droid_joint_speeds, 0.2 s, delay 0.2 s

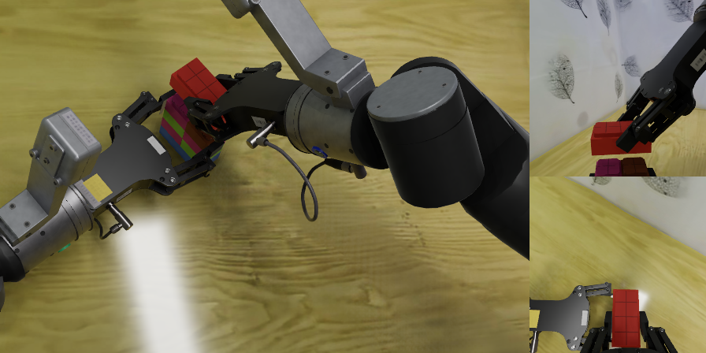R joints 40 15 -55 -100 82 62 -51, 461 87 133, 49 39 -78, 62 -78 0, 31. L joints 4 16 4 -80 -13 -12 -51, 460 102 69, 61 -79 -9, -79 -61 0, 63. Camera 152 199 713, 35 -24 -90, -8 -97 23

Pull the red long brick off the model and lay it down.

[-0.13, 0.13, 0.04, -0.25, 0.12, 0.02, -0.18, 1.00, 0.00, 0.00, 0.00, 0.00, 0.00, 0.00, 0.00, 0.00]
